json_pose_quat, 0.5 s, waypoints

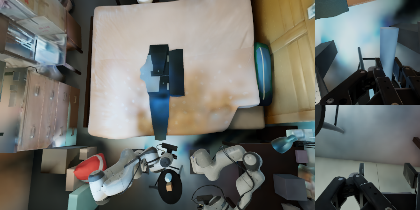R -369 -301 183, -21 -2 -98, 11 -99 0, 63. L 64 -12 252, 2 -9 -100, -24 -97 9, 22. Camera 264 -26 1721, 16 8 -98, 0 -100 -8
{"right": {"position": [-0.369, -0.301, 0.183], "rotation": [0.005, 0.993, 0.057, -0.105], "gripper": 0.063}, "left": {"position": [0.064, -0.012, 0.252], "rotation": [0.045, 0.992, -0.121, 0.017], "gripper": 0.022}}

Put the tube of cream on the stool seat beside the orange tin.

{"right": {"position": [-0.369, -0.300, 0.183]}, "left": {"position": [-0.132, -0.026, 0.194], "rotation": [0.029, 0.918, -0.396, 0.010], "gripper": 0.000}}
